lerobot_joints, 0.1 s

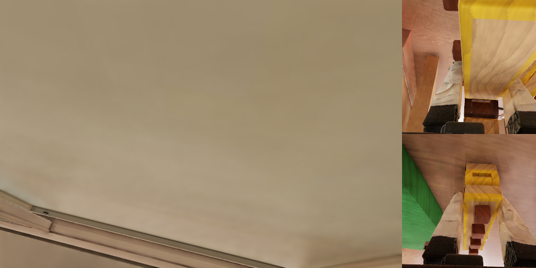R joints 57 152 -84 -32 -37 111, 61 81 42, -4 18 -98, -98 -18 1, 31. L joints -36 86 -53 12 42 44, 243 228 225, -9 24 -97, -97 -25 3, 31. Camera 521 97 952, -45 -9 -89, -19 98 0
{"right_j1.pos": 57.0, "right_j2.pos": 152.5, "right_j3.pos": -83.7, "right_j4.pos": -31.7, "right_j5.pos": -37.4, "right_j6.pos": 110.8, "right_grip.pos": 31, "left_j1.pos": -36.3, "left_j2.pos": 86.3, "left_j3.pos": -52.5, "left_j4.pos": 12.0, "left_j5.pos": 42.2, "left_j6.pos": 44.4, "left_grip.pos": 31}

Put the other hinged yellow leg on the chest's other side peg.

{"right_j1.pos": 57.9, "right_j2.pos": 151.3, "right_j3.pos": -82.5, "right_j4.pos": -31.4, "right_j5.pos": -37.9, "right_j6.pos": 111.4, "right_grip.pos": 0, "left_j1.pos": -36.3, "left_j2.pos": 86.3, "left_j3.pos": -52.5, "left_j4.pos": 12.0, "left_j5.pos": 42.2, "left_j6.pos": 44.4, "left_grip.pos": 0}
